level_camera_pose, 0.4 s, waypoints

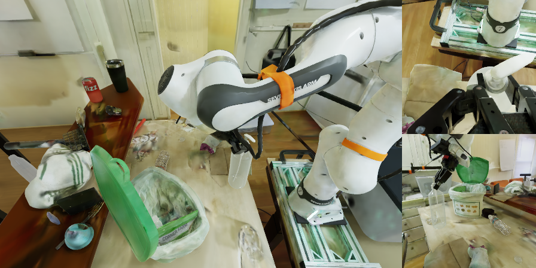R 142 444 419, 64 75 16, 17 6 -98, 31. Camera 727, 0 68 73, 100 0 0
R535611355564575516517506402031

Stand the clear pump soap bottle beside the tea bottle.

R535605397551575542559506419000
